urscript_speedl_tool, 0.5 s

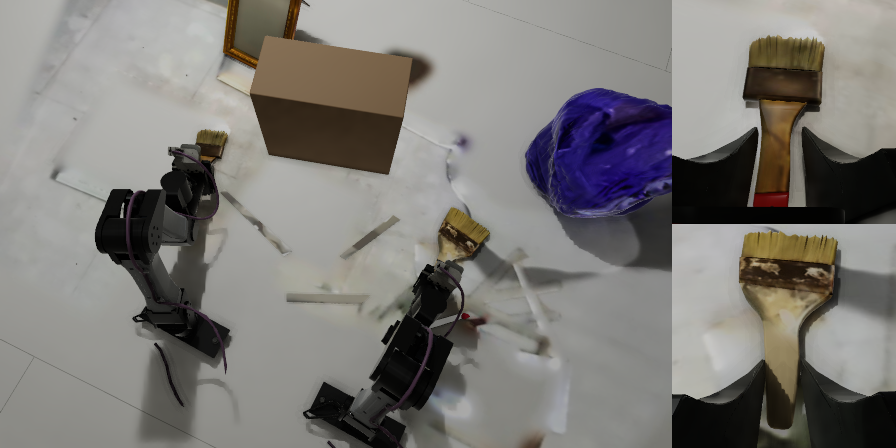R 251 1160 238, 47 35 81, 87 0 -50, 31. L -352 1160 519, 6 35 93, 100 0 -6, 40. Camera 1178, 0 95 30, 100 0 0

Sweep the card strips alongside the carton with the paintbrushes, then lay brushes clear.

speedl(in_tool([0.001, 0.000, 0.000, 0.00, 0.00, 0.00]), a=5) # right
rq_move(255) # right
speedl(in_tool([0.000, 0.002, 0.000, 0.01, 0.00, -0.01]), a=5) # left
rq_move(255) # left
